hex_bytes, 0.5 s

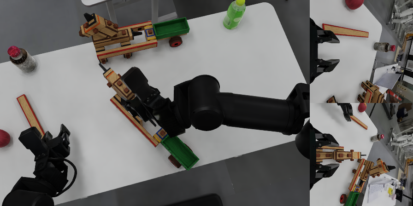R -67 821 263, -49 72 50, 71 0 70, 49. L -333 972 178, -21 66 72, 90 -16 41, 49. Camera 1045, 0 96 28, 100 0 0

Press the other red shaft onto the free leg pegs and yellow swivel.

80080080080080080088485C5CC92397979A84589C
